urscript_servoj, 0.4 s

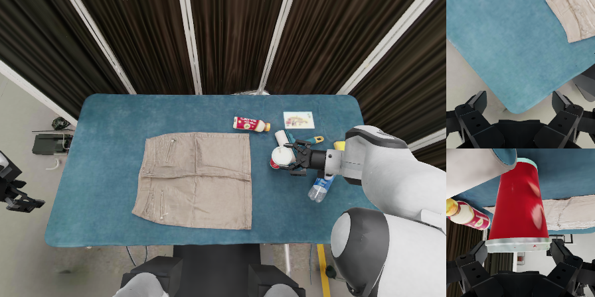R joints 0 31 -23 -121 78 99 -17, 539 -240 114, 20 88 -43, -98 22 0, 85. L joints 27 -20 18 -143 7 123 27, 300 553 277, 0 0 -100, -54 -84 0, 85. Camera 264 -6 884, 35 1 -94, 8 -100 2
servoj([0.0044, 0.5475, -0.3957, -2.1174, 1.3567, 1.7299, -0.2894]) # right
rq_move(0) # right
servoj([0.4671, -0.3541, 0.3069, -2.4950, 0.1240, 2.1550, 0.4751]) # left
rq_move(0) # left

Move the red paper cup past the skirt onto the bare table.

servoj([0.0166, 0.5479, -0.3977, -2.1168, 1.3515, 1.7587, -0.2826]) # right
